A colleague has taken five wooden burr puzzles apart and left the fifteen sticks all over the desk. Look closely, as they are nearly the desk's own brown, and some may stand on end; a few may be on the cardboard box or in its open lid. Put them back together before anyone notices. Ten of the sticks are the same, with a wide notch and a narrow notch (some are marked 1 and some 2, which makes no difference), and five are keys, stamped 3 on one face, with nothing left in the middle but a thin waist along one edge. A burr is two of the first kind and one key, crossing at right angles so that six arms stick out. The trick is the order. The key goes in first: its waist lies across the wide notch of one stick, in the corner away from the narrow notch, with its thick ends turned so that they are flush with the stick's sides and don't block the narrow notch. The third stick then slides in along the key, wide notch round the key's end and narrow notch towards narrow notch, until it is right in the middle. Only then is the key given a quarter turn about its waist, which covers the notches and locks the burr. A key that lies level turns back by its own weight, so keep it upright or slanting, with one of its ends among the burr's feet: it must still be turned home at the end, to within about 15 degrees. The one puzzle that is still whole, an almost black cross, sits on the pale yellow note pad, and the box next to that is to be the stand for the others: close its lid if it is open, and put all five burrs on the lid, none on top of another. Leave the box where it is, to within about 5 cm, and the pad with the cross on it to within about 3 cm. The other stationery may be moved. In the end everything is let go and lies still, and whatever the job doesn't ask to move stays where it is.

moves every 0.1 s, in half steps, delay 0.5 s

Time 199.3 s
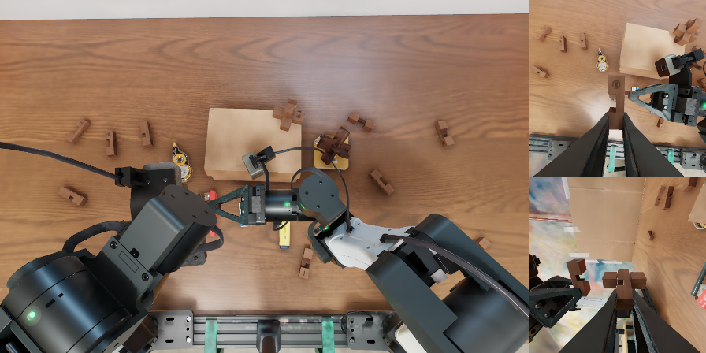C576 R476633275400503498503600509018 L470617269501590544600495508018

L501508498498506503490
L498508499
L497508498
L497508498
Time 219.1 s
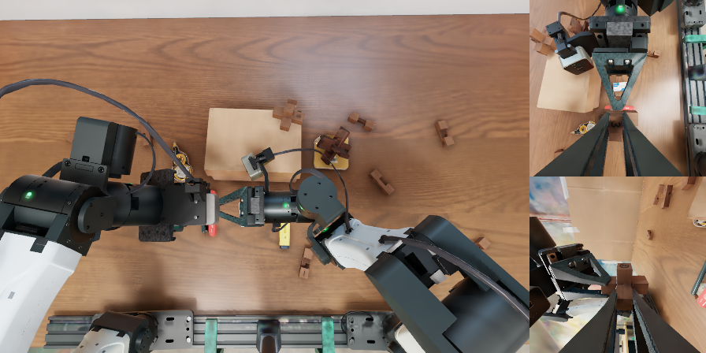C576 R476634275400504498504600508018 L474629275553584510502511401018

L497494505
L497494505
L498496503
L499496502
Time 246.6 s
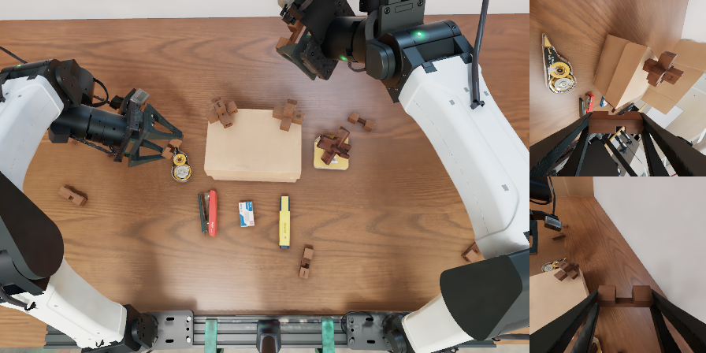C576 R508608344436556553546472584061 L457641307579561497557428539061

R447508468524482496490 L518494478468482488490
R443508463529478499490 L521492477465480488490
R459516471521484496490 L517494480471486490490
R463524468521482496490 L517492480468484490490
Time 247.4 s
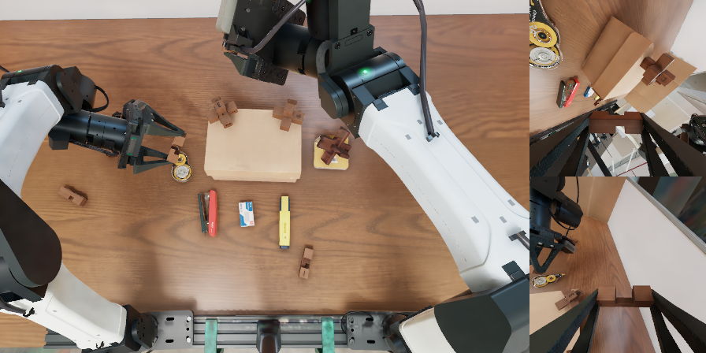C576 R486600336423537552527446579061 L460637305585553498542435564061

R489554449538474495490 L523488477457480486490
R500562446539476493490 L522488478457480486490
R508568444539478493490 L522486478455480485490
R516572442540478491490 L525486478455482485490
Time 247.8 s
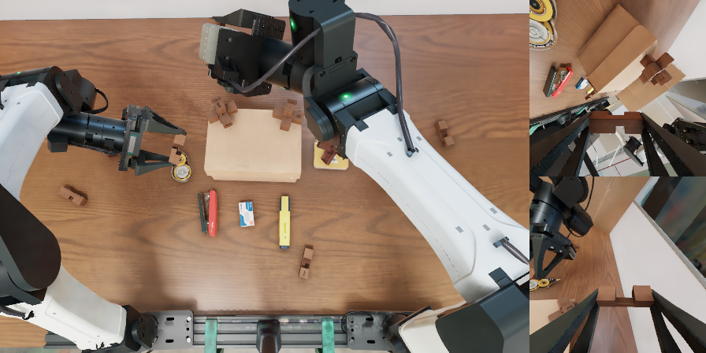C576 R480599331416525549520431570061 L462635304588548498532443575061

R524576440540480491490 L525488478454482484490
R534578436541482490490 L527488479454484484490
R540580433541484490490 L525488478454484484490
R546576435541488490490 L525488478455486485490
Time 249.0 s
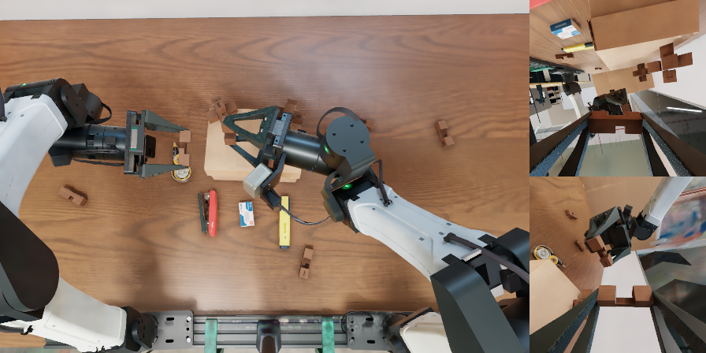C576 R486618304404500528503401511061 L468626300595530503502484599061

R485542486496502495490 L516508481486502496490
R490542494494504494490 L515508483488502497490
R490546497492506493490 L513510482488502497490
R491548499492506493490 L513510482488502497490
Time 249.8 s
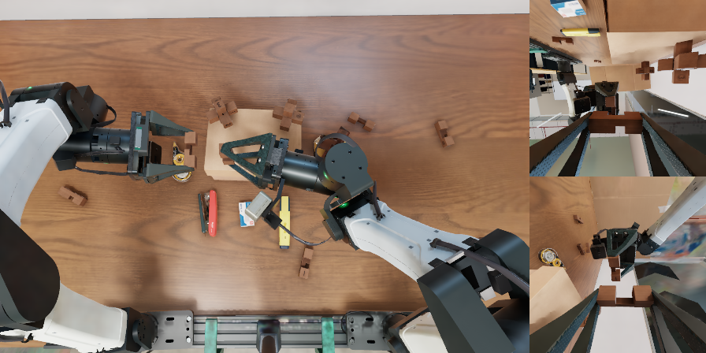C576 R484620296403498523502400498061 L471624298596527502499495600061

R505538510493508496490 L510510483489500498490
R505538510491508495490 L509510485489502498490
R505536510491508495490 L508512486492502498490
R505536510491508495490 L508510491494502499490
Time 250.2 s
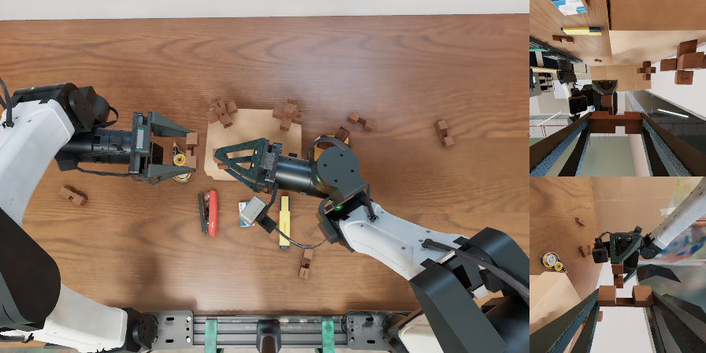C576 R481622294403499522501400498061 L472624298596527502499496600061

R505534508493506496490 L504510493
R505524503495504497490 L502506497
R504516500 L500504500
R503508499
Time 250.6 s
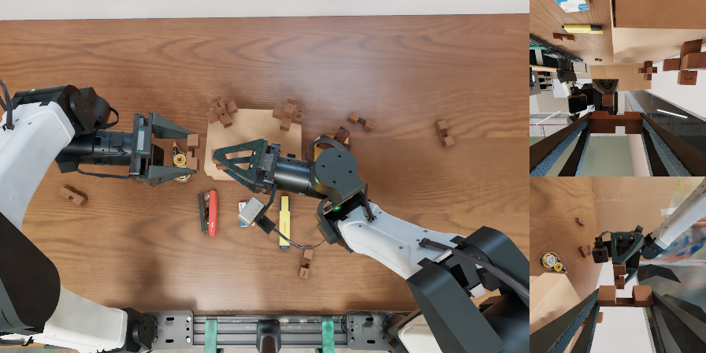C576 R481622295403499523501400498061 L472624297596527501499498600061

R503504499
R501504498
hold
hold
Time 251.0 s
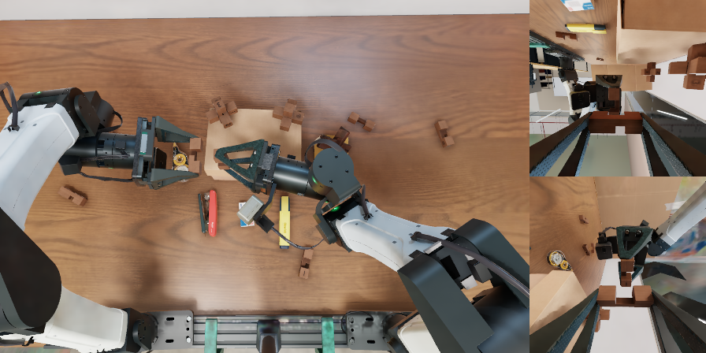C576 R482626296403501525499400501061 L473625296596526500500500600061

hold
hold
R491496499502504501490
R485494498502506501490
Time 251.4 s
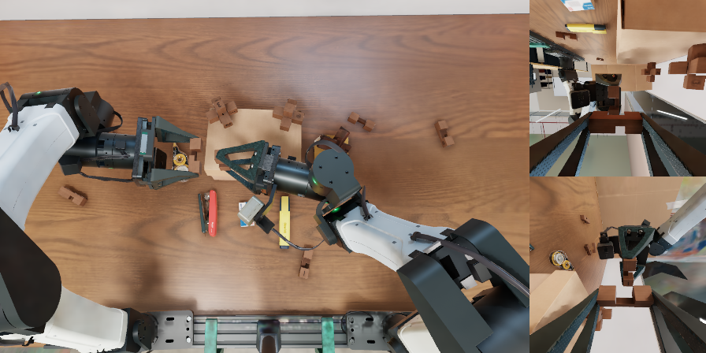C576 R482626296403501526499400501061 L473625296596526500500500600061

R479492497501508503490
R478490498502508504490
R485492502501506503490
R486494503499506502490
R485490502501506503490
R479488499501506503490
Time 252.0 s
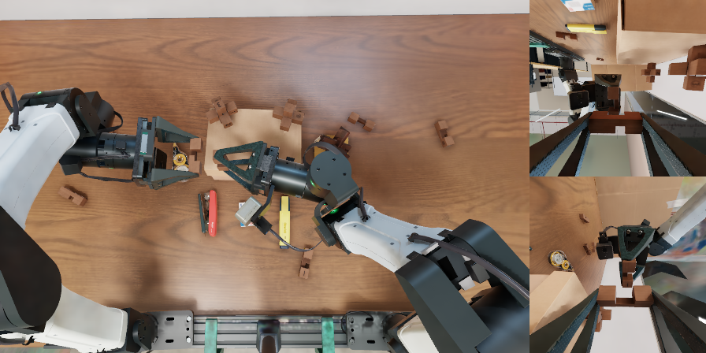C576 R480626295404501527499400501061 L473625296596526500500501600061

R485488502
R490490505
R494490506
R493490503
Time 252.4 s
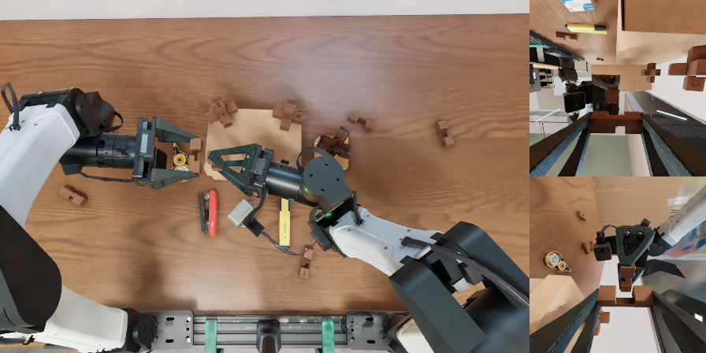C576 R478626295405500530500400500061 L473625296596526500500501600061

R492488502
R492488502
R492488502
R493488503
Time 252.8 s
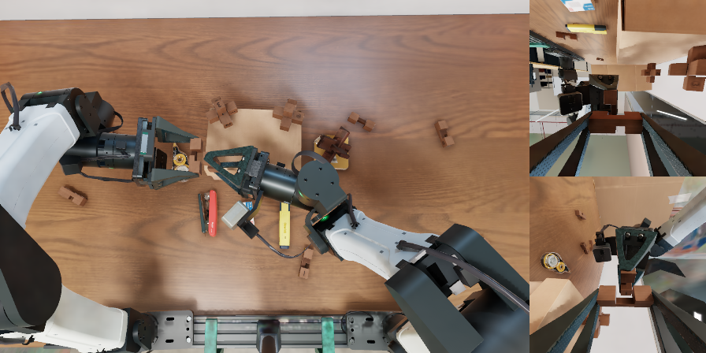C576 R477626295405500532500400500061 L473625296596526500500501600061

R495488504
R496492502
R499496502
hold
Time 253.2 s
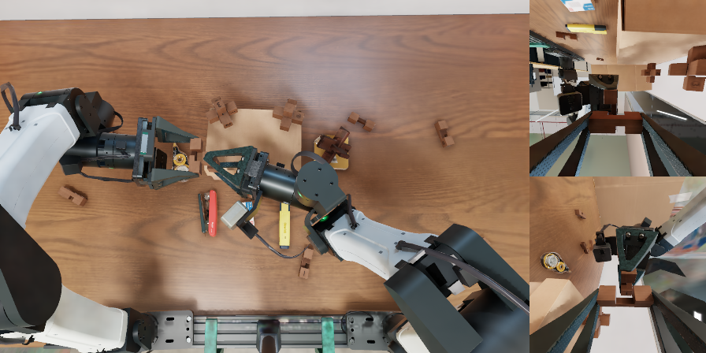C576 R477626295405500532500400500061 L473625296596526500500501600061

hold
hold
R498500499 L505500499
R498500496 L509500496500504500490
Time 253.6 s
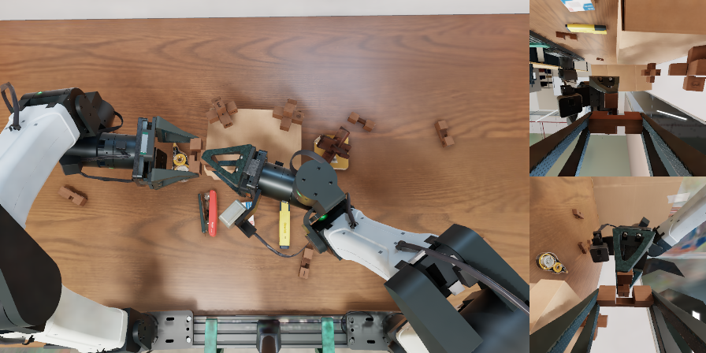C576 R476625295405499532501400499061 L473625296596526500500501600061

R494500494 L513500494
R494500494500498500490 L516500493500506500490
R497500493 L516500493
R497500493 L516500493500506500490
R495500492 L510500495
R493500491500496500490 L508500495
R493500491 L507500497
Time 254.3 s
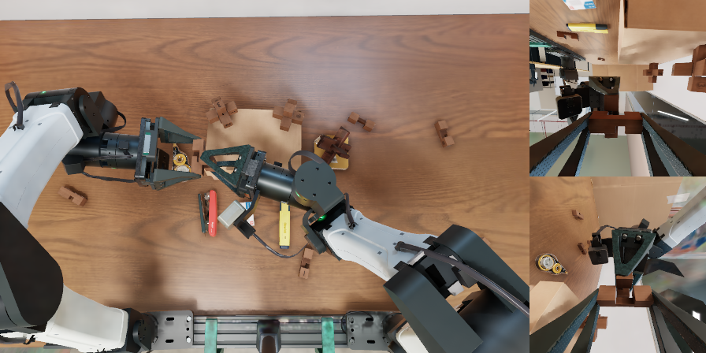C576 R476625295405499532501400500061 L475625295597526498502501600061

R495498490 L505500496
R493500491 L504500498
R497500493
R498500496
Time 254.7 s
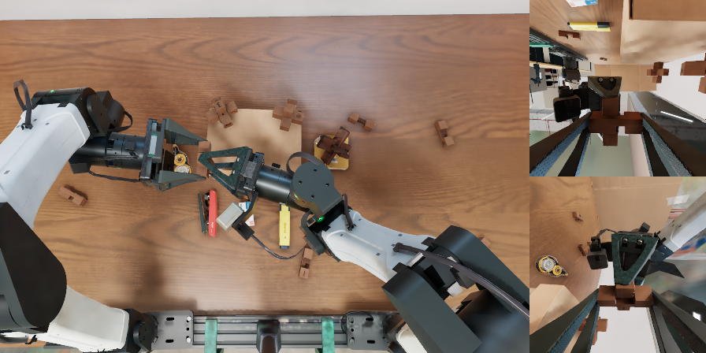C576 R475625294405499531501400500061 L477625294596526496504501600061

R499500495
R499500495 L500500496
R499500495 L500500496
R497500493 L501500494
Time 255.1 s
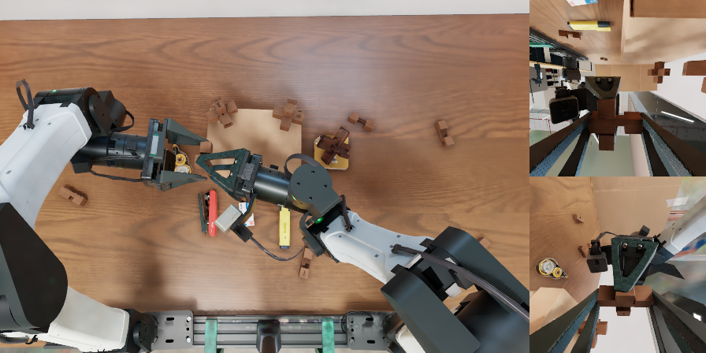C576 R474625293405499530501400500061 L477625294596526495505501600061

R499500495 L501500494
R499498495 L501500494
R499500495 L500500496
R499498495 L500500496
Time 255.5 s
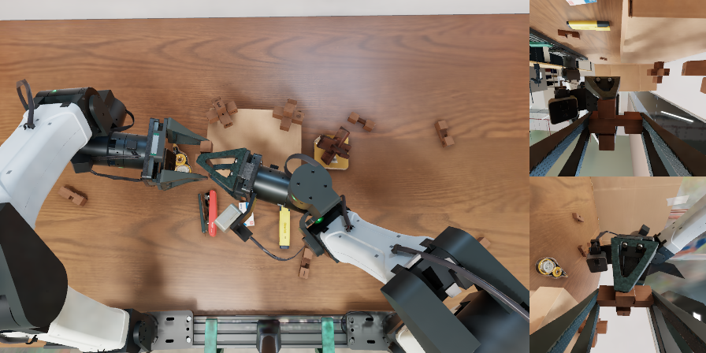C576 R474625293405499531501400500061 L477625295597526496504501600061

R499498495
R498498496
R499500497
hold
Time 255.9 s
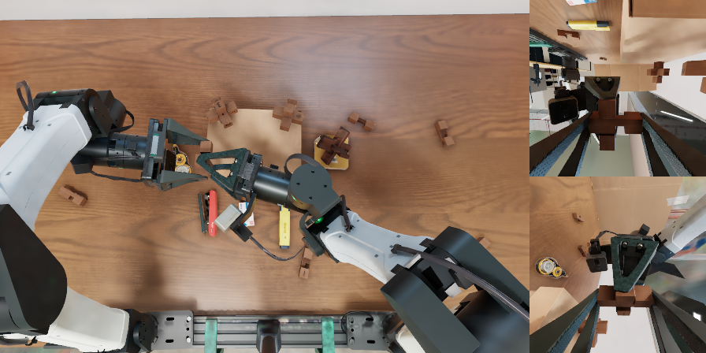C576 R474625293405499531501400500061 L477625294597526496504501600061

R499500497500498500528
R499500497500498500528
R501500498500498500523
R508500507 L495500504
R508500510 L495498504
R507498509 L495498504
R505500508 L498498503
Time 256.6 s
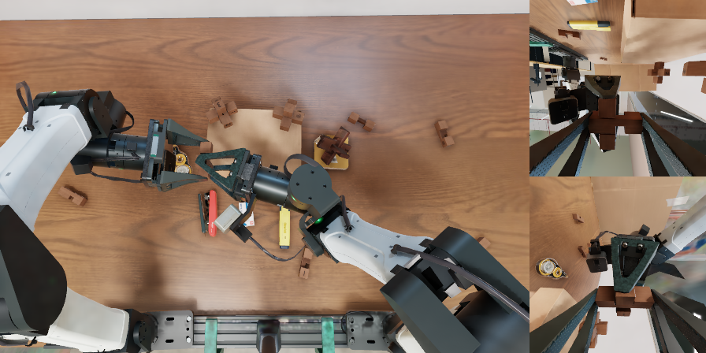C576 R473625292404499529501400500087 L478626294596526495505502600061

R518500501 L498498503
R530500497 L498498503
R547502491 L498498503
R558500481 L498498503
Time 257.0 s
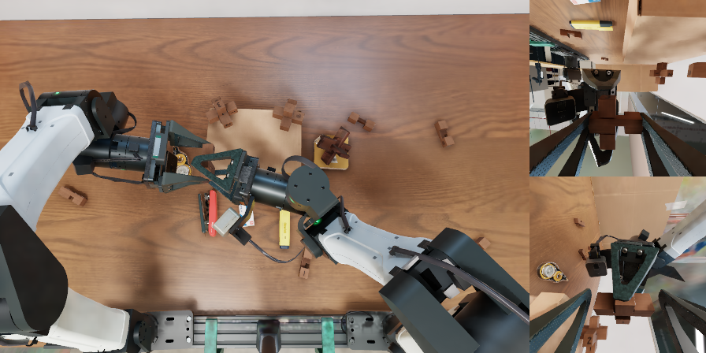C576 R473625291404499528501400500088 L478626293596526495505502600061

R568502492491506495500
R571508503482510491500 L498498503
R572504520476518490500
R570500528475522492500
R568496534473526491500
R571496538472530492500
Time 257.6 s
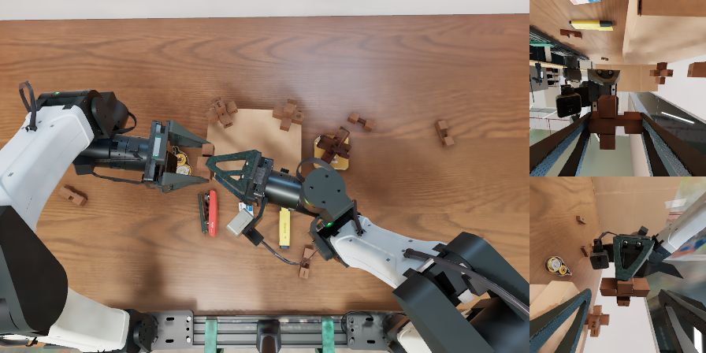C576 R481625291405500530500400501088 L478626293596526495505502600061

R572492539474532493500
R572486543476536493500
R572482543476538493500
R573476546480540495500
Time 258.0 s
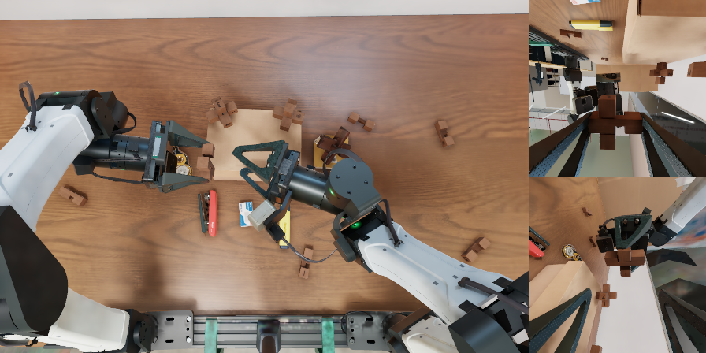C576 R492626295409512539494402516088 L478626293596526495505502600061

R575480543480540495500
R578486537478540494500
R578492533478540494500
R577490530479540492500
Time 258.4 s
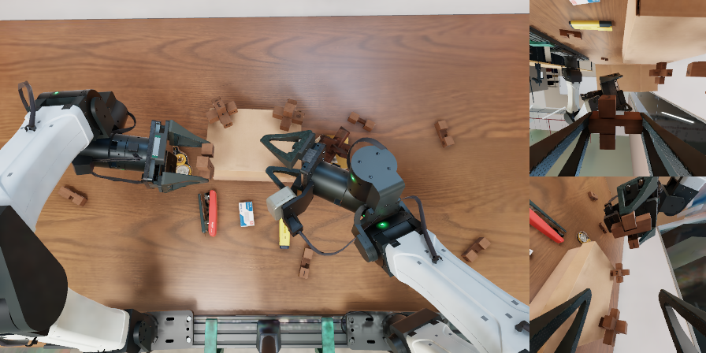C576 R504628300418528550491407537088 L478625294596526495505501600061

R578494526479540492500
R580496522479540492500
R576498518481538493500
R568496515484534492500
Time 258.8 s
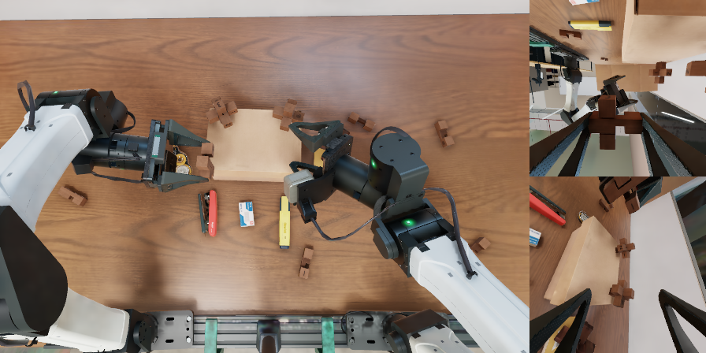C576 R516629304431541559495415552088 L478625294596526495505501600061

R557494513488530493500
R538488514496522495500
R533488511498518496500
R531490507495516497500
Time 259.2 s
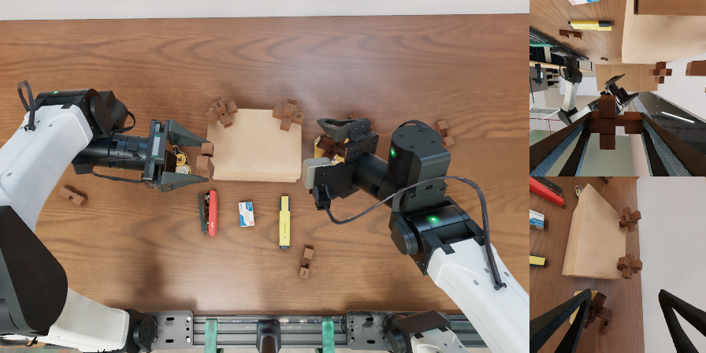C576 R528632305445555563502425566088 L478625294596526495505501600061

R531490507495516497500
R528488508497514498500
R526488507497514498500
R526488507498514496500
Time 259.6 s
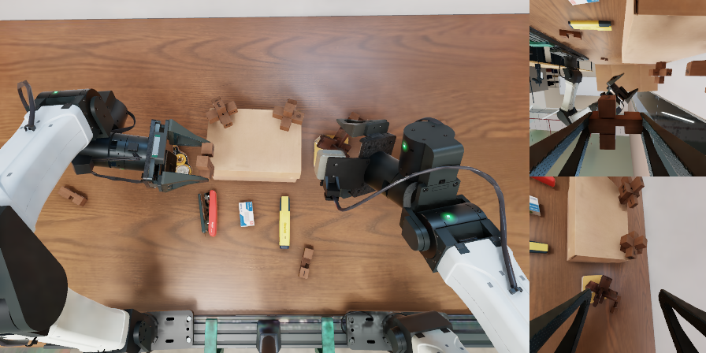C576 R535634305454561565507430571088 L478625294596526495505501600061

R525488506498512496500
R522486506499510497500
R516484508501508498500
R512484507503506499500
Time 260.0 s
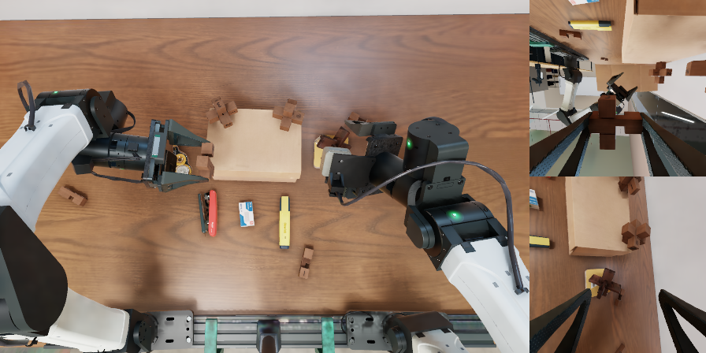C576 R538635305459565564510434574088 L478625294596526495505501600061

R509484508504506500500
R508486507
R508486507
R506488506
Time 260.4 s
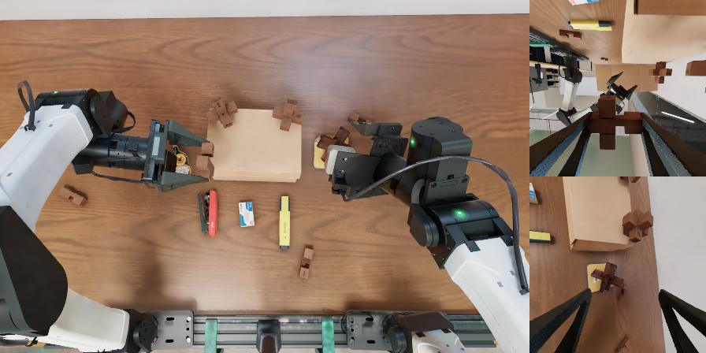C576 R541636305462568563512436576088 L478625294596526495505501600061

R504490505
R502494504
R501496503
hold
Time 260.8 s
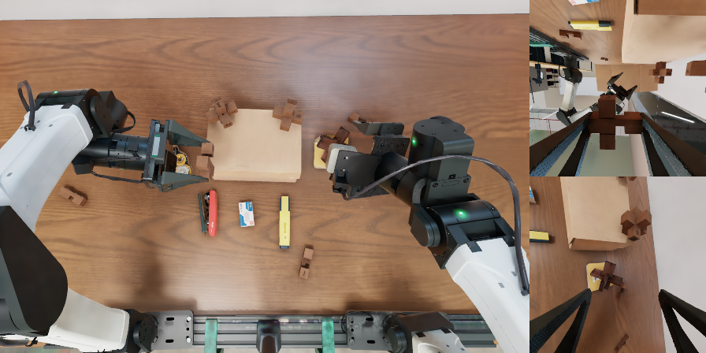C576 R541635305463567564513435575088 L478625294596526495505501600061

R525508494490510497500
R549518488479522492500
R566524484473530491500
R570524484474534489500
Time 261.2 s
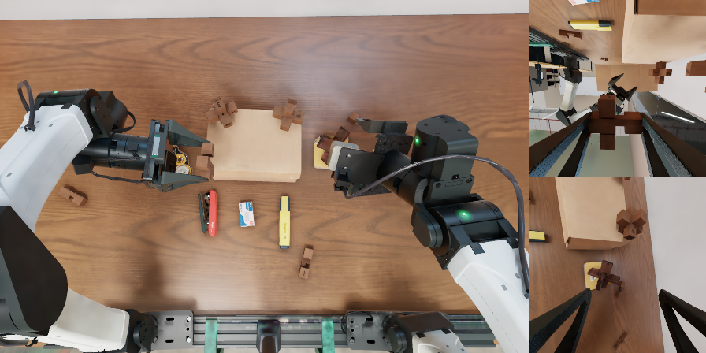C576 R542634306464566566514434574088 L478625294596526495505501600061

R572526481472534488500
R572530478469536489500
R573532476469536489500
R572536473468536488500
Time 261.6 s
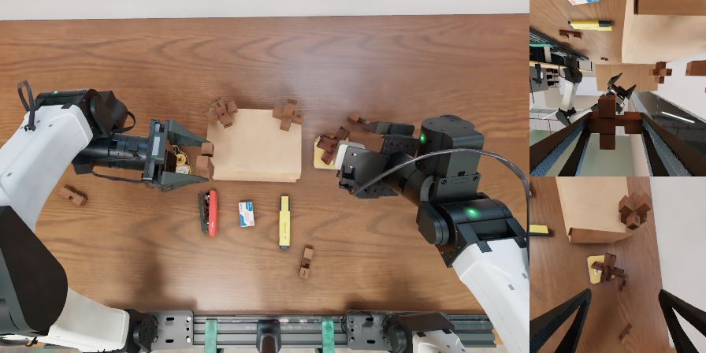C576 R548636303472574562519441579088 L478625294596526495505501600061

R572536469466534487500
R572534466467534485500
R571530463467534485500
R570530461467534485500
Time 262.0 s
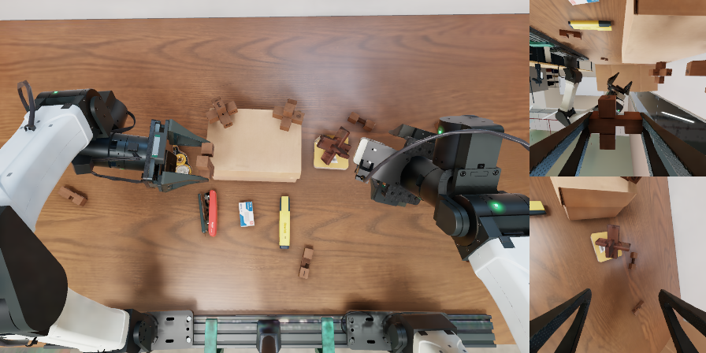C576 R560638299487584553531452582088 L478625294596526495505501600061

R569530460467532485500
R570530458465532484500
R569528455465532484500
R569526455464532483500
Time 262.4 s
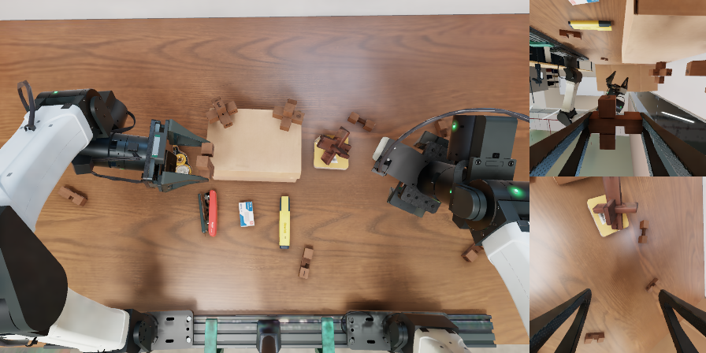C576 R571642293502592539544465582088 L478625294596526495505501600061

R568526452463530485500
R568526452463530485500
R567528451463528485500
R567530451461528483500
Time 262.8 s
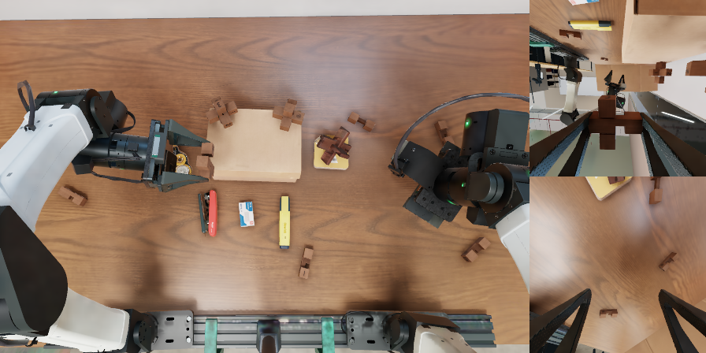C576 R582645287514597521557475579088 L478625294596526495505501600061

R568534450460526485500
R569536451460526485500
R567542451462522486500
R558544458465516488500
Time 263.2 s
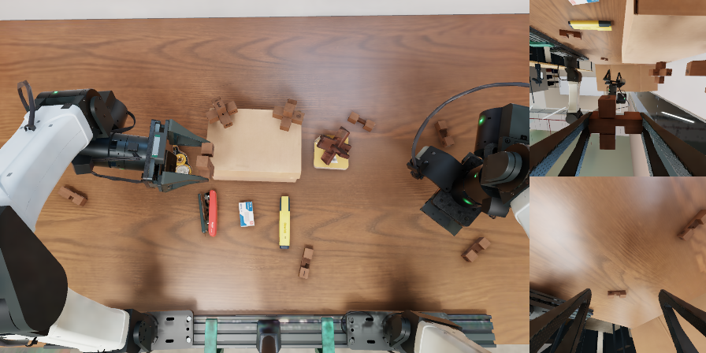C576 R592647280522597500568484571088 L478625294596526495505501600061

R549540462470512491500
R535536465475508494500
R523532470481504496500
R517532473484502500500
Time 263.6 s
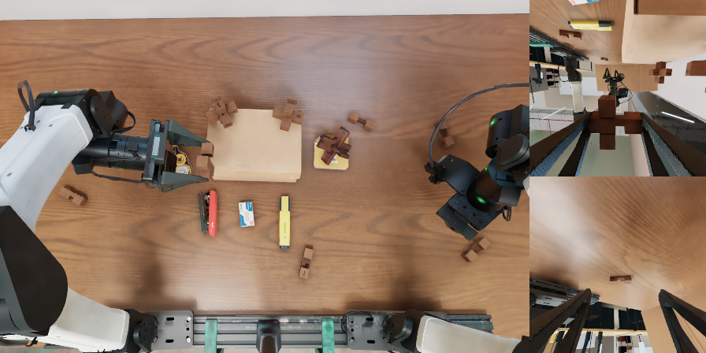C576 R603652273527594478578492562088 L478625294596526495505501600061

R509532473486502501500
R506534471485500502500
R501534471484500504500
R499534467482500503500
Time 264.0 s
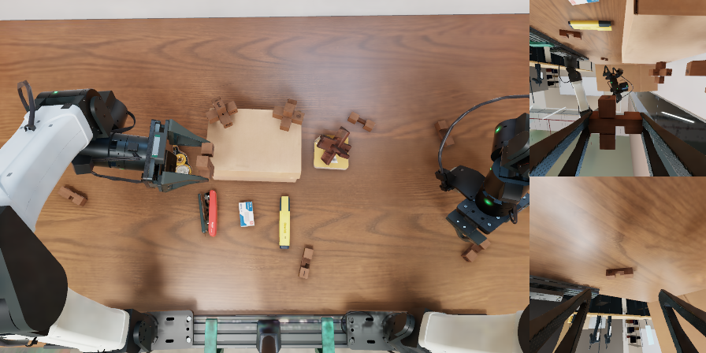C576 R610656268528590466582496557088 L478625294596526495505501600061

R498536464481500505500
R497534466484500504500
R495532466484498504500
R491528469485496505500
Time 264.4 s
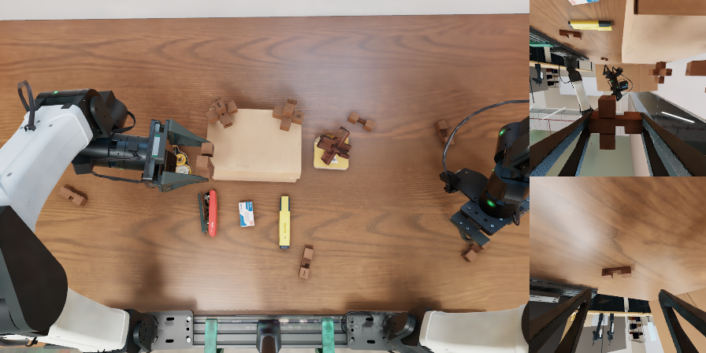C576 R612658267529589464583495555088 L478625294596526495505501600061

R490526470485496505500
R489524472485496505500
R489524472485496505500
R489524472484496507500
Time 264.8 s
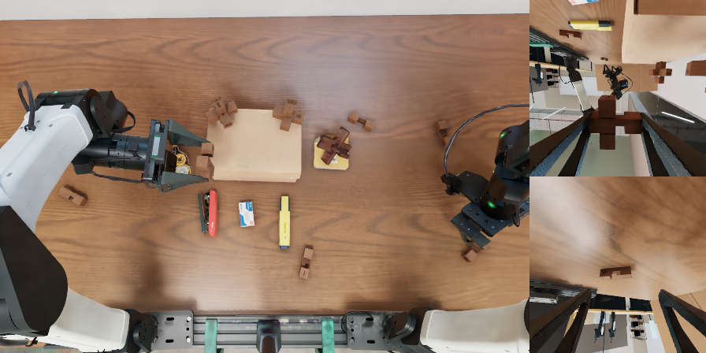C576 R614660266529588462584496554088 L478625294596526495505501600061

R492520479488498504500
R496510488493498503500
R497504493
hold
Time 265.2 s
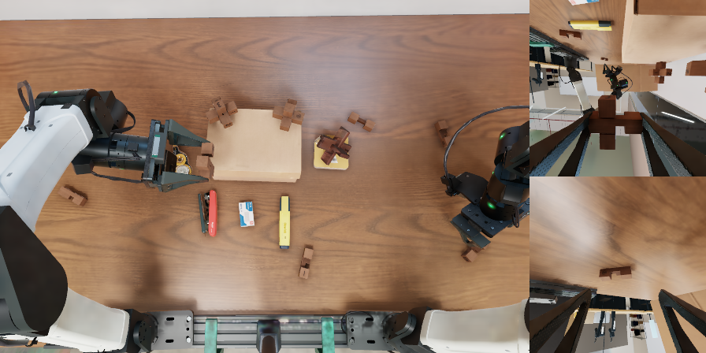C576 R614660265529588461584496554088 L478625294596526495505501600061

hold
hold
hold
R508512484500492500500
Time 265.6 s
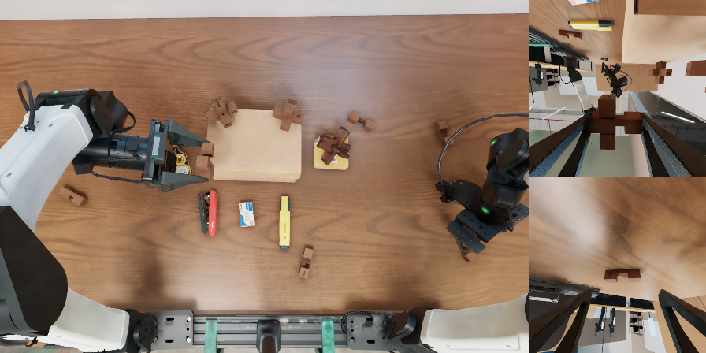C576 R613663263527586457584501554088 L478625294596526495505501600061

R513522471498488499500
R515520460497484501500
R516512470498484499500
R515506483501486498500
R514502492504488498500
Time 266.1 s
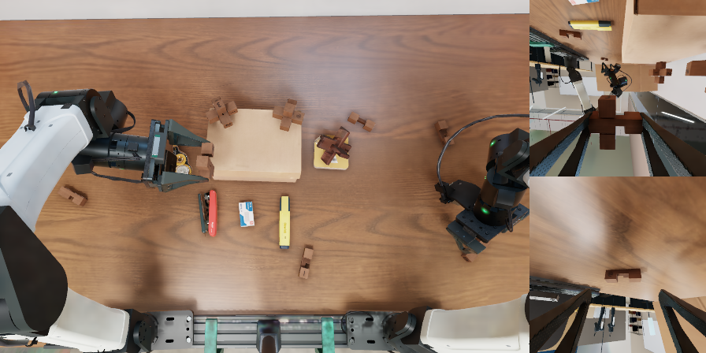C576 R613664263528586458583500555088 L478625294596526495505501600061

R513500494504492498500
R511496497504494498500
R510496503504496498500
R508500510505496499500
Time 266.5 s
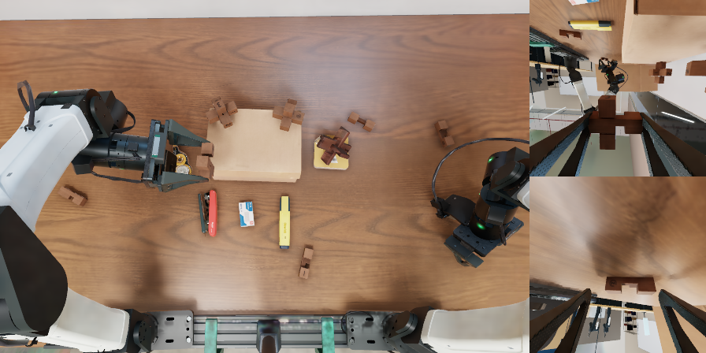C576 R614670256529585457580503560088 L478625294596526495505501600061

R507502511505496499500
R504504509
R501502505
hold
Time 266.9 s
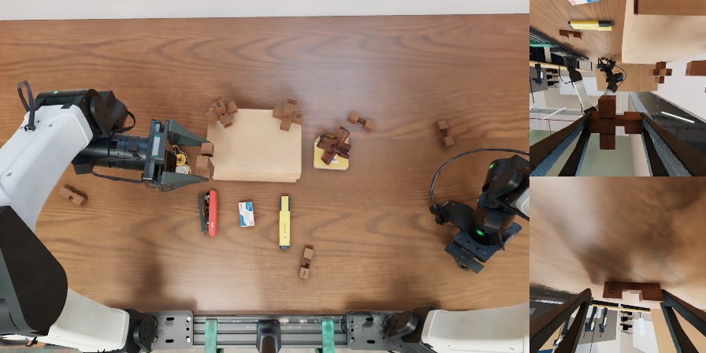C576 R616672255530585458578504563088 L478625294596526495505501600061

hold
hold
R499500502502500501460
R499500502502500501460
